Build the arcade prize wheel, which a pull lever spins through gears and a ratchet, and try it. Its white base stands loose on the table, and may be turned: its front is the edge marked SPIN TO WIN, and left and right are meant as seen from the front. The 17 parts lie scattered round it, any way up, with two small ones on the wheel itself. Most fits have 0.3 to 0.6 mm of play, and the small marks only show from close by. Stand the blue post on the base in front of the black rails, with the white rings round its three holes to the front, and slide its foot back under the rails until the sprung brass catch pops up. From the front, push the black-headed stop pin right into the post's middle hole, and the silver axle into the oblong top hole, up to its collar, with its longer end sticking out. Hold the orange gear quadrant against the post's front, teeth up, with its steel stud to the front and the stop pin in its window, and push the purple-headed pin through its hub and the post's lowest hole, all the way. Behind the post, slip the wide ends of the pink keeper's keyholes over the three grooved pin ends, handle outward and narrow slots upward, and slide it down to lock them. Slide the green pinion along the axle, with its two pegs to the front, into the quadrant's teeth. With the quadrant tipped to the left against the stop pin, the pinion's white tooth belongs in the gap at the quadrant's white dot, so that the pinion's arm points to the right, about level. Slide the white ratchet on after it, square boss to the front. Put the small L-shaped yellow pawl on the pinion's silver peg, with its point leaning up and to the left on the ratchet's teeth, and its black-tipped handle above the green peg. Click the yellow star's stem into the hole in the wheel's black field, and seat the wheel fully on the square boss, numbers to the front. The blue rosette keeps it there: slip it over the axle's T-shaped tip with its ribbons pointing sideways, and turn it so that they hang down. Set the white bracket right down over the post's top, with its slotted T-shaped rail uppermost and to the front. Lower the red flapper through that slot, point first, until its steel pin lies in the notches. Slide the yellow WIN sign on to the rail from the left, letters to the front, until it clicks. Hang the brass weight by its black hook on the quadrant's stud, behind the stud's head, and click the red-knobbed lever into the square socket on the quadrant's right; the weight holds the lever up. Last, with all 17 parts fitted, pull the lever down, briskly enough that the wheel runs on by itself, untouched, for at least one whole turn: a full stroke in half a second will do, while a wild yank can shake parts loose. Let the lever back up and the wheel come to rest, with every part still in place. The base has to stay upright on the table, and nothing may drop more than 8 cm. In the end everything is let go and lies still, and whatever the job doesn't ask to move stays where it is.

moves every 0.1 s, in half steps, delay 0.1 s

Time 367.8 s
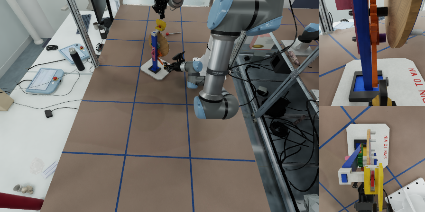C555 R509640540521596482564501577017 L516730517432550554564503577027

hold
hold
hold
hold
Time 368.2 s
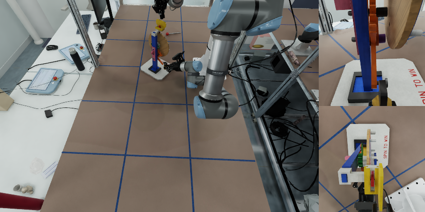C555 R509640540521596482564501577017 L516730517432550554564503577027

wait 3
L500500498500502500490
L498498498500504500490
L496498500
L492498503498506502490
L490500505
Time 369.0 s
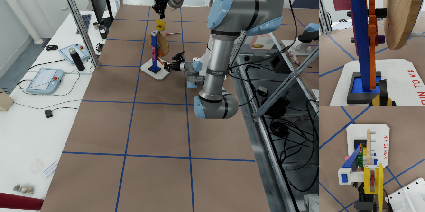C555 R509640540521596482564501577017 L516730518433550555564502576027

L488500505
L489500507
L489500509
L487500509
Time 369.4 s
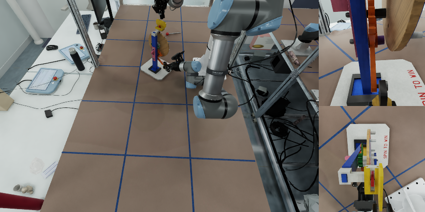C555 R509640540521596482564501577017 L515730518434550556566503575027

L487500509
L487500509
L487500509
L489500509
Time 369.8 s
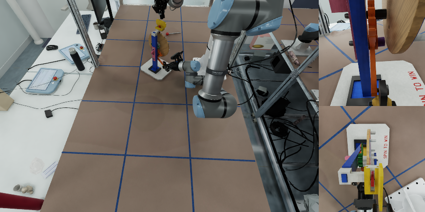C555 R509640540521596482564501577017 L513730519434550556566503575027

L489500509
L489500509
L489500509
L491500507
